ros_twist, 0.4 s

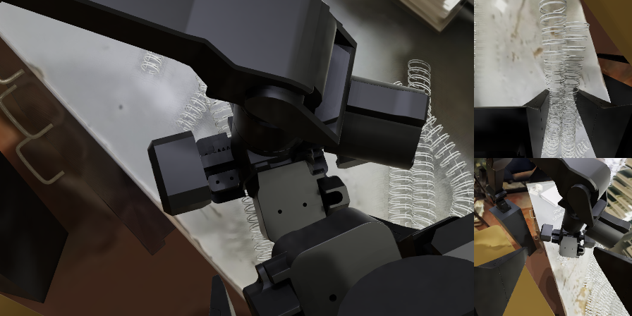R 138 -79 278, 30 70 -65, 92 -38 1, 86. L 223 18 51, -3 3 -100, -86 51 4, 28. Camera 45 -119 714, 25 23 -94, 68 -74 0

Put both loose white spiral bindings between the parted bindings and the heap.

right_twist: {linear: {x: 0.000, y: 0.000, z: 0.000}, angular: {x: 0.00, y: 0.00, z: 0.00}}
right_gripper: {position: 0.086}
left_twist: {linear: {x: 0.048, y: -0.011, z: -0.009}, angular: {x: -0.02, y: 0.03, z: -0.65}}
left_gripper: {position: 0.023}
